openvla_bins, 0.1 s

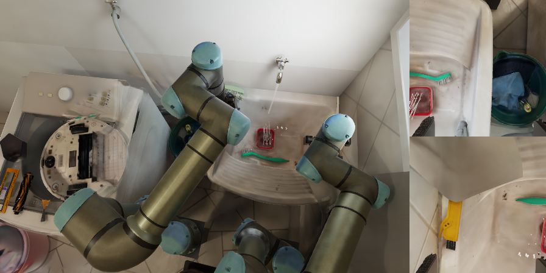R 456 29 938, 32 17 93, -94 -2 33, 88. L 39 -89 887, 11 35 93, -98 -12 16, 87. Camera 1391, -10 -35 -93

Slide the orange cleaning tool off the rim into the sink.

128 128 128 129 128 128 255 128 128 128 128 128 128 254
